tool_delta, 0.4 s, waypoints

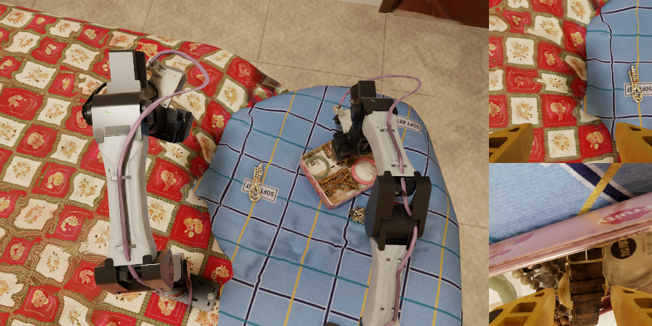R 279 1033 464, 0 100 4, 97 -1 25, 40. L -153 747 411, 17 88 45, 94 -1 -34, 58. Camera 1070, 0 92 39, 100 0 0

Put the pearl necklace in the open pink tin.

R499488462501499503506 L500500500500500500499
